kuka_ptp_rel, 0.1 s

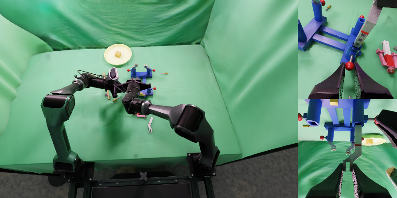R joints 56 114 -81 -75 54 -76, 393 12 161, 87 -4 -50, 3 100 -3, 17. L joints -6 125 -78 -71 63 106, 399 77 61, 5 -82 -57, -95 -21 23, 16. Camera -89 -36 883, 45 -2 -89, -3 -100 1

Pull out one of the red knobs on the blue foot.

R: PTP_REL {A1 0.03, A2 0.18, A3 0.33, A4 -0.38, A5 -0.11, A6 0.66}
R: GRIP(2.0)
L: GRIP(4.7)
